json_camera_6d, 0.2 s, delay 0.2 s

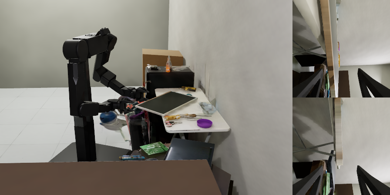R -92 63 2024, 98 6 -21, -2 -93 -36, 60. L 12 -11 2169, 83 18 -53, -2 -94 -35, 60. Camera 884, 0 -94 -34
{"right": {"position": [-0.092, 0.063, 2.024], "rotation": [0.220, -0.359, 0.907, -0.020, -0.931, -0.364], "gripper": 0.060}, "left": {"position": [0.012, -0.011, 2.169], "rotation": [0.561, -0.300, 0.772, -0.025, -0.938, -0.347], "gripper": 0.060}}

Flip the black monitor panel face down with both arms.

{"right": {"position": [-0.100, 0.061, 2.042], "rotation": [0.210, -0.326, 0.922, -0.006, -0.943, -0.333], "gripper": 0.060}, "left": {"position": [0.009, 0.008, 2.175], "rotation": [0.561, -0.289, 0.775, -0.005, -0.938, -0.346], "gripper": 0.060}}
